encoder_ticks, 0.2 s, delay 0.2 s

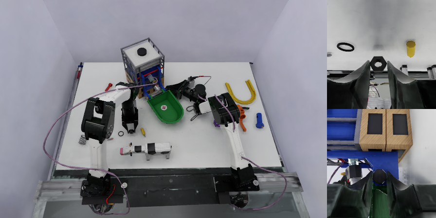R joints 17 152 85 67 -37 91, 530 -12 60, 59 81 1, 1 0 -100, 22. L joints -18 119 85 -68 5 -21, 277 195 37, -23 -1 -97, 8 -100 0, 28. Camera -169 60 981, 52 -3 -86, -3 -100 2
2241,3773,3012,2806,1629,3079,22,1840,3405,3011,1269,2100,1808,28

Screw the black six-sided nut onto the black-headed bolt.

2241,3773,3012,2806,1629,3079,0,1835,3250,2865,1490,2064,1872,0
